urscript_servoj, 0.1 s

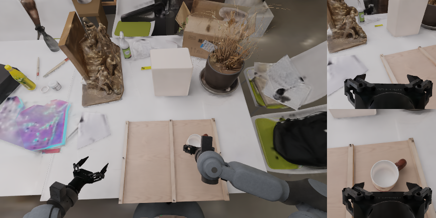R joints -29 43 -39 129 114 -15 87, 388 -138 129, 47 -2 -88, -7 -100 -1, 102. L joints 129 -71 -74 -137 -29 31 31, 299 334 200, 78 -24 -58, -28 -96 1, 102. Camera 151 16 1000, 46 2 -89, 2 -100 -2
servoj([-0.5080, 0.7517, -0.6795, 2.2431, 1.9870, -0.2669, 1.5267]) # right
rq_move(0) # right
servoj([2.2566, -1.2318, -1.2971, -2.3835, -0.5015, 0.5444, 0.5486]) # left
rq_move(0) # left

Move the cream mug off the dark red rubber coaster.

servoj([-0.3970, 0.7683, -0.7592, 2.1980, 2.0698, -0.2320, 1.5280]) # right
